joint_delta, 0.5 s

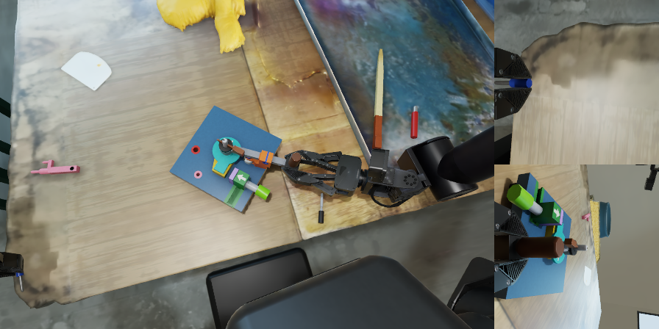R joints 64 -136 7 -118 -48 -62 -30, 344 -109 91, 50 82 -26, 86 -51 3, 26. L joints 12 150 -27 -107 133 49 -16, 263 501 126, -13 -1 -99, 7 -100 0, 11. Camera 170 38 709, 31 -8 -95, -25 -97 0

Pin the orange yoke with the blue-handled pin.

R499503504500505499500474 L500500500500500500500489
